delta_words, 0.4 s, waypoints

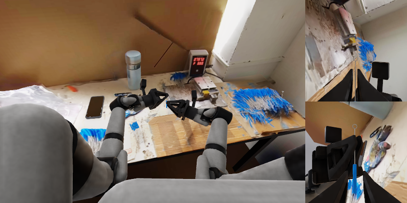R 78 527 497, -86 2 52, 19 95 27, 21. L 65 515 544, 85 16 51, 33 -91 -26, 6. Base. Camera 629, 0 72 70, 100 0 0

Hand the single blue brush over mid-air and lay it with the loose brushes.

R right 23 up 8 near 11 tipaway 1 ccw 1 open 1 L left 15 up 2 near 8 tipleft 3 close 5 B500500500
